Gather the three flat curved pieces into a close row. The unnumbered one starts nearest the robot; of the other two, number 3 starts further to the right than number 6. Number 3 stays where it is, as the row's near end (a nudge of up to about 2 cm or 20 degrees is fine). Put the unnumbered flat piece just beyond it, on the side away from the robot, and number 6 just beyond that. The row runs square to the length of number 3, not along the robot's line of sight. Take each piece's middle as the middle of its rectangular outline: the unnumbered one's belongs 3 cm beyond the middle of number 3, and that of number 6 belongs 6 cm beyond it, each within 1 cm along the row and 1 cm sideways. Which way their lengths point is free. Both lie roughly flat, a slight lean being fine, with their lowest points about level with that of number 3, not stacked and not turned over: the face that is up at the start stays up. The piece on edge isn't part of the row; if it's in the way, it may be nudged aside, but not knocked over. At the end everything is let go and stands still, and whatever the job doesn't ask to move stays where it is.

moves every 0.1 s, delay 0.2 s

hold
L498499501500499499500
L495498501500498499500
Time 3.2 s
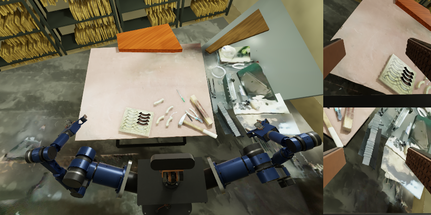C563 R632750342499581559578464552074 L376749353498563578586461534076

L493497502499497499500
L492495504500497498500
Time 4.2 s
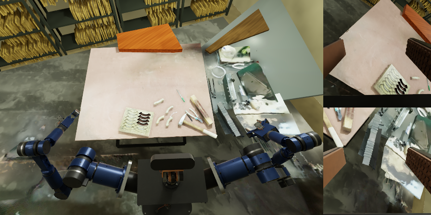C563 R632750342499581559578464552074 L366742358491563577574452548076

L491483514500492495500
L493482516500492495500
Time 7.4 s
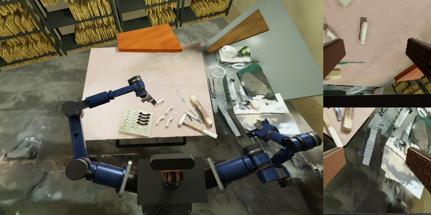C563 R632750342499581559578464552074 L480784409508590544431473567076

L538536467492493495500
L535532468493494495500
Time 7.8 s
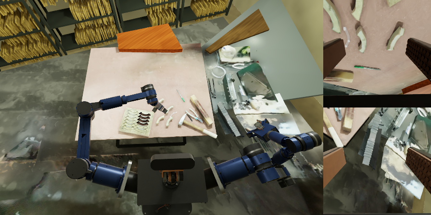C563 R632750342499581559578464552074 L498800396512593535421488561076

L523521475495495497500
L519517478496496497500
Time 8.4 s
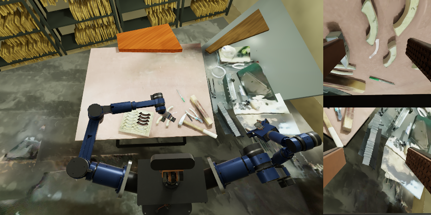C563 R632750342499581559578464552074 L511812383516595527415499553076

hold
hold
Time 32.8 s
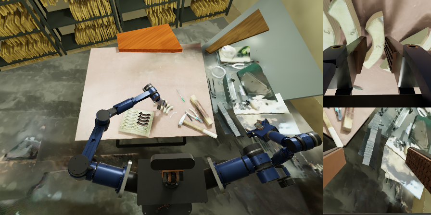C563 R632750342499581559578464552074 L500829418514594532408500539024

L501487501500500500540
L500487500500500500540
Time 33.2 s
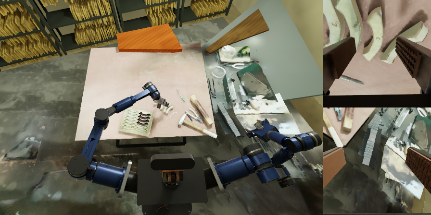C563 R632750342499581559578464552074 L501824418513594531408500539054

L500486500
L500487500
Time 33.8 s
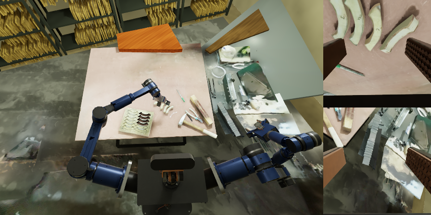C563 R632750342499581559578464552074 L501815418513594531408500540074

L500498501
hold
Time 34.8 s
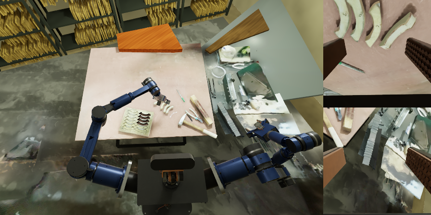C563 R632750342499581559578464552074 L501813418514594531408500539074

hold
hold
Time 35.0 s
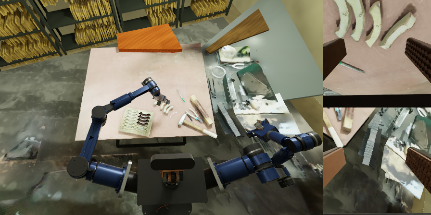C563 R632750342499581559578464552074 L501813418514594531408500539074

hold
hold
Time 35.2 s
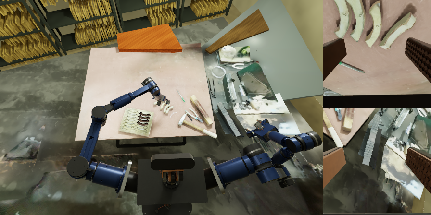C563 R632750342499581559578464552074 L501813418514594531408500539074

done
